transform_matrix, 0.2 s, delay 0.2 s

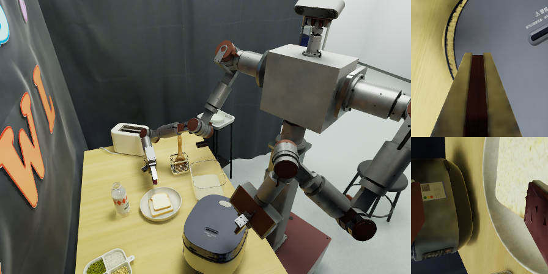R 502 -428 118, 38 85 -37, -12 -35 -93, 50. L 525 125 296, 23 -26 -94, -9 -97 24, 0. Base. Camera 949 413 1010, -57 -60 -56, -72 69 0
right matrix: 0.918 -0.116 0.378 0.502 -0.394 -0.352 0.849 -0.428 0.035 -0.929 -0.369 0.118; gripper: 0.050
left matrix: 0.968 -0.092 0.233 0.525 -0.030 -0.966 -0.257 0.125 0.248 0.242 -0.938 0.296; gripper: 0.000
base: 0.000 0.000 0.000

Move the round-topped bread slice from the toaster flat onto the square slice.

right matrix: 0.940 -0.200 0.276 0.520 -0.340 -0.509 0.791 -0.435 -0.018 -0.837 -0.547 0.134; gripper: 0.049
left matrix: 0.968 -0.091 0.233 0.525 -0.029 -0.966 -0.257 0.125 0.248 0.242 -0.938 0.296
base: 0.000 0.000 -0.001
